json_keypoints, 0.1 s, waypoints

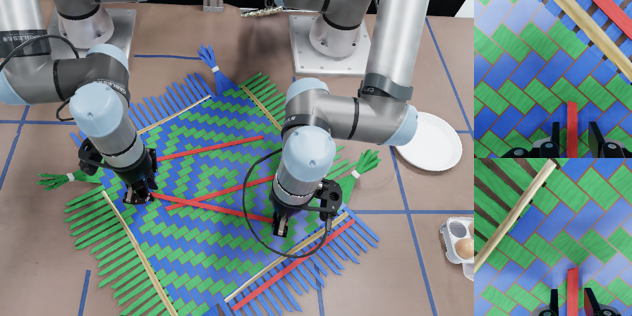R 520 -133 29, 3 14 -99, -98 22 0, 27. L 582 157 27, -1 0 -100, 98 -22 -1, 28. Camera 870 14 802, -50 6 -87, 1 100 6
{"right": {"points": [515.7, -150.7, 148.0, 542.7, -138.6, 29.3, 497.0, -128.3, 29.3]}, "left": {"points": [582.9, 157.2, 146.7, 605.3, 151.9, 26.5, 558.8, 162.2, 26.8]}}

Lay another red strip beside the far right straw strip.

{"right": {"points": [514.5, -149.5, 137.6, 541.2, -137.6, 18.8, 495.2, -127.8, 18.8]}, "left": {"points": [582.1, 157.3, 136.8, 604.1, 152.6, 16.6, 558.1, 162.3, 17.0]}}
